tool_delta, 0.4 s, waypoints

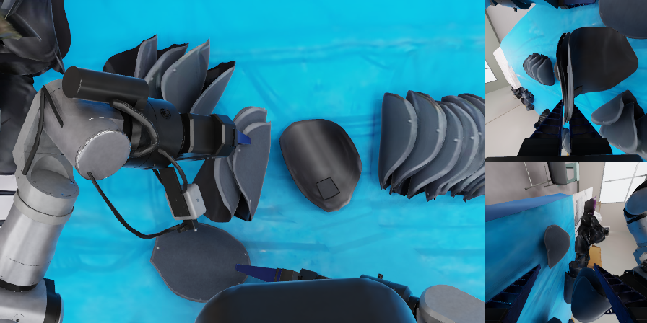R 16 1057 29, -92 34 20, -33 -94 7, 103. L -1 960 212, 66 75 5, -75 66 4, 12. Camera 1132, 0 98 19, 100 0 0

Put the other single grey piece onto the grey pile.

R500500500500500500499 L496470515483524507488
